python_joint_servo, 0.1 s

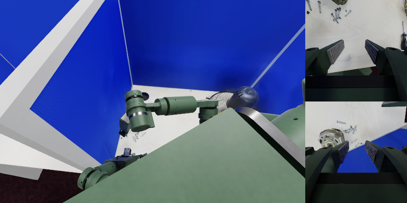R joints 137 -97 21 87 34 -99 48, 434 -81 126, 18 11 -98, -46 89 2, 43. L joints -65 -118 154 -99 25 79 -18, 303 -77 79, 18 -50 -85, -54 -77 34, 56. Torso joints 270. Base. Head -30 55. Camera 106 -34 828, 50 -29 -82, -49 -87 1
right.servo_j([2.385, -1.699, 0.368, 1.517, 0.591, -1.731, 0.844])
right.gripper.move(0.043)
left.servo_j([-1.129, -2.066, 2.684, -1.736, 0.444, 1.386, -0.321])
left.gripper.move(0.056)
torso.move(0.270)
base.move(0.000, 0.000, 0.000)
head.move(-0.522, 0.960)

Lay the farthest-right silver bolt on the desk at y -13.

right.servo_j([2.491, -1.612, 0.173, 1.468, 0.797, -1.571, 0.960])
right.gripper.move(0.045)
head.move(-0.521, 0.958)
